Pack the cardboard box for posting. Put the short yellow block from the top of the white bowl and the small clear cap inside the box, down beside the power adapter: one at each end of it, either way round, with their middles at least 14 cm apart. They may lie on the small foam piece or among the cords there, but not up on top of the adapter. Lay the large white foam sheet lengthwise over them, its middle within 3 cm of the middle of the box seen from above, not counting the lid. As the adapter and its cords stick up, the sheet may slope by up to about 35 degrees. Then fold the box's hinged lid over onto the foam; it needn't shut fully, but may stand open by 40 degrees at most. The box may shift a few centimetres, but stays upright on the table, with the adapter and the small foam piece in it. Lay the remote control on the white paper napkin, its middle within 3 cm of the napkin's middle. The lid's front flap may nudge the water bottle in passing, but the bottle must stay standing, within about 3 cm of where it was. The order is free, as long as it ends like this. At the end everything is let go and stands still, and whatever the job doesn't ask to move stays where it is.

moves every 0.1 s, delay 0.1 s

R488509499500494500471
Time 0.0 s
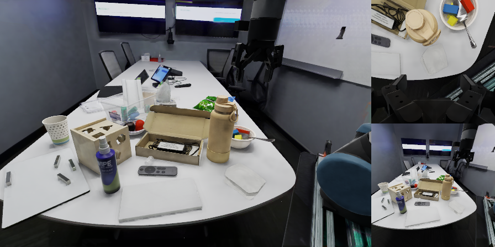C526 R550532379499600498597501523085

R477517498500488499471
R457533497499478499471
R441546495499469498490
R427558493498462497485
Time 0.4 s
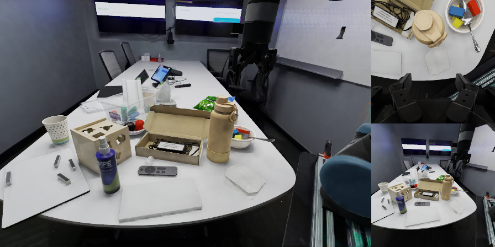C526 R541538380500600498592501538056

R418566492498458496500
R413570490498455496500
R410572490498454496500
R409572490498453497500
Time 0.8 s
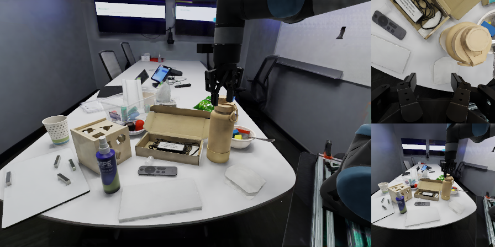C526 R524551379503600497576499565056

R409572490498453497500
R408572491498452497500
R408573491498452496500
R411570491498454496500
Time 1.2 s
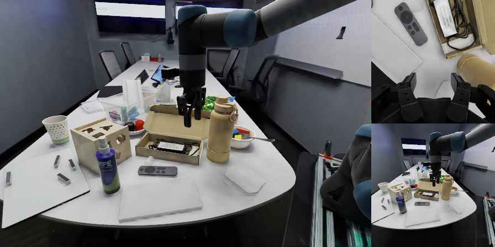C526 R502568378506600498546499589056

R415568491498456497500
R429557492499463497500
R442547494499470498500
R462533495499480498500
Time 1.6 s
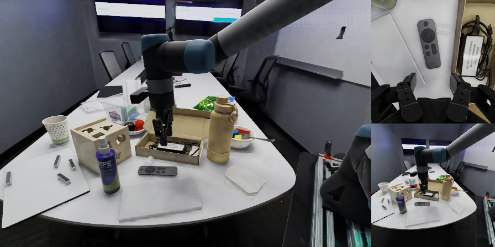C526 R482583376509600499513500599056

R477521497499487499500
R488512498500493499500
R494507499500496499500
R498504499
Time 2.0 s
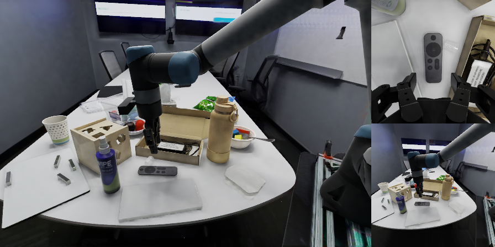C526 R477587376510599500502500600056

R499503499
R500502499
R501502499
hold
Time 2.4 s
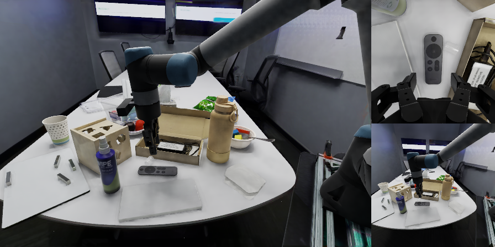C526 R476588376511599500501500600056

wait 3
R500513500
R499526500
R500545501
R501560501
R503561500
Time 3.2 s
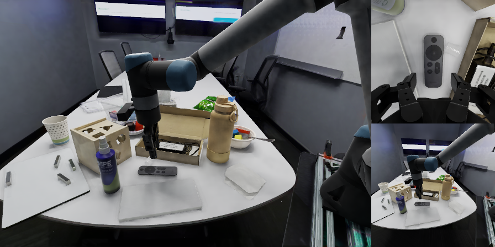C526 R476595376511599500501500600056

R504557500
R504547500
R504537500
R503525501
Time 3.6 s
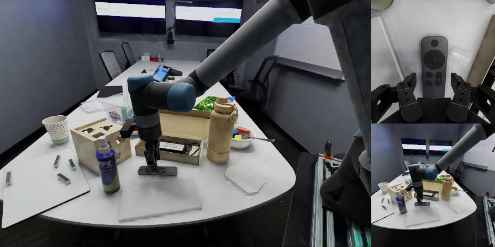C526 R477608376511599500501500600056

R503516501
R502509501
R502505502
R502503502
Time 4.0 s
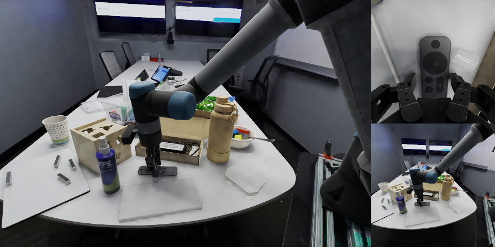C526 R477611375511599500501500600056

R501502502
R501502501
hold
hold
